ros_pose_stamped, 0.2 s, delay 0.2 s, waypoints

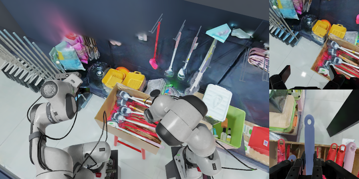R 296 -203 760, -15 -32 -94, -92 39 1, 20. L 350 364 1145, 48 -1 -88, 3 -100 3, 88. Camera -154 39 1988, 51 0 -86, -5 -100 -2
right_pose: {position: {x: 0.2962, y: -0.2028, z: 0.7604}, orientation: {x: 0.543, y: -0.821, z: 0.093, w: 0.151}}
right_gripper: {position: 0.0195}
left_pose: {position: {x: 0.3499, y: 0.3643, z: 1.1448}, orientation: {x: 0.969, y: 0.018, z: 0.246, w: 0.011}}
left_gripper: {position: 0.0881}

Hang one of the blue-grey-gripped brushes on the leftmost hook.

right_pose: {position: {x: 0.3501, y: -0.1751, z: 0.8501}, orientation: {x: 0.565, y: -0.768, z: 0.153, w: 0.259}}
right_gripper: {position: 0.0002}
